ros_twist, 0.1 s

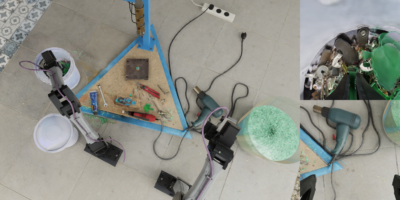R 317 -261 305, 48 -4 -88, -9 -100 0, 89. L 266 719 58, -1 47 -88, 100 0 -1, 7. Camera 77 -31 1291, 23 11 -97, 44 -90 0

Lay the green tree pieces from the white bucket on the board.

right_twist: {linear: {x: 0.000, y: 0.000, z: 0.000}, angular: {x: 0.00, y: 0.00, z: 0.00}}
right_gripper: {position: 0.090}
left_twist: {linear: {x: 0.003, y: -0.007, z: 0.111}, angular: {x: 0.00, y: 0.00, z: 0.00}}
left_gripper: {position: 0.000}
